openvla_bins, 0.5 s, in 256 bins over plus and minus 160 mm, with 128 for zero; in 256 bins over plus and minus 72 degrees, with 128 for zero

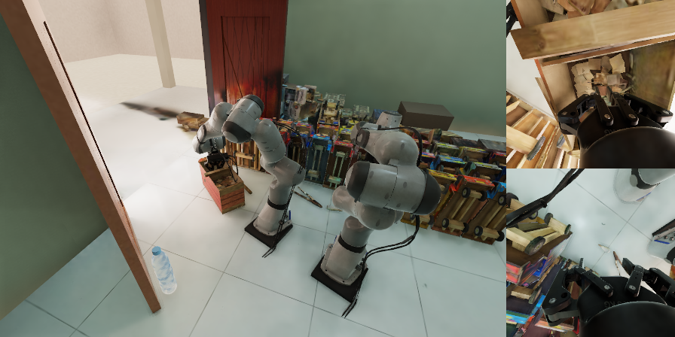R 561 40 1164, -2 78 63, -99 8 -14, 87. L -242 27 1514, 0 83 56, -94 19 -28, 21. Camera 980, 0 -83 -56

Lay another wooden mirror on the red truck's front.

128 128 128 128 128 128 253 128 91 104 128 128 128 1
